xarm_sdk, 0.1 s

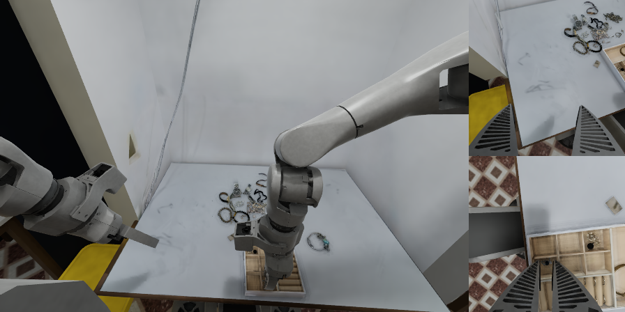R 15 -74 27, 0 0 -100, 99 -11 0, 22. L 62 274 145, 38 -14 -91, -35 -94 0, 119. Base. Camera -236 23 577, 85 0 -53, 1 -100 2
right.set_servo_cartesian([15.4, -74.0, 26.7, -180.0, -0.2, 83.5])
right.set_gripper_position(159)
left.set_servo_cartesian([62.4, 274.1, 145.1, -179.9, -24.2, -20.8])
left.set_gripper_position(841)
base.move(0.0, 0.0, 0.0)

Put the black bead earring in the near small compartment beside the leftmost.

right.set_servo_cartesian([15.7, -74.2, 27.0, -180.0, -0.2, 83.5])
right.set_gripper_position(237)
left.set_servo_cartesian([62.4, 274.1, 145.1, -179.9, -24.1, -20.8])
base.move(-0.2, -0.1, 0.0)
